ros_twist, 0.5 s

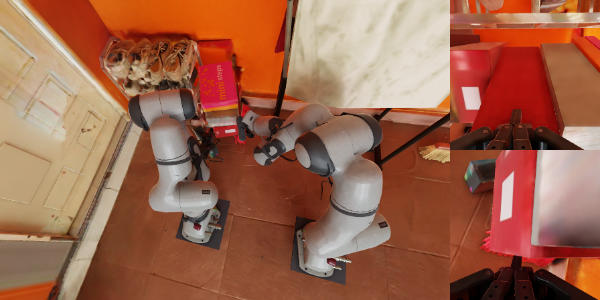R 480 157 288, 39 49 -78, 78 27 56, 0. L 421 333 288, 99 -12 1, -1 0 100, 0. Camera -106 -2 1326, 37 20 -91, 24 -96 -12

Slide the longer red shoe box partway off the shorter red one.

right_twist: {linear: {x: 0.015, y: -0.044, z: 0.006}, angular: {x: -0.03, y: 0.00, z: -0.03}}
right_gripper: {position: 0.000}
left_twist: {linear: {x: -0.010, y: 0.042, z: 0.001}, angular: {x: 0.00, y: 0.02, z: 0.04}}
left_gripper: {position: 0.000}
